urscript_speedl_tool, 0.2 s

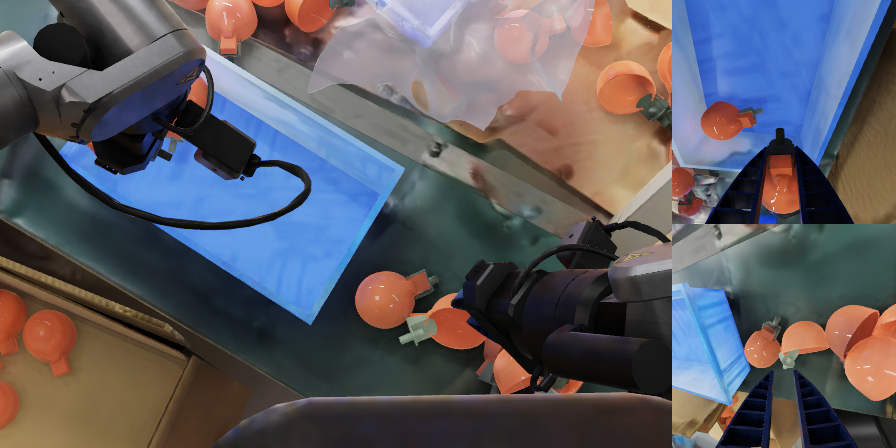R 129 822 158, -34 91 24, 68 41 -61, 20. L -196 807 335, -16 99 6, -40 0 -92, 26. Camera 930, 0 96 29, 100 0 0

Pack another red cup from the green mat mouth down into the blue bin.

speedl(in_tool([0.000, -0.003, 0.050, 0.00, 0.00, 0.00]), a=5) # right
rq_move(205) # right
speedl(in_tool([0.006, -0.004, 0.045, -0.05, 0.01, -0.08]), a=5) # left
rq_move(255) # left
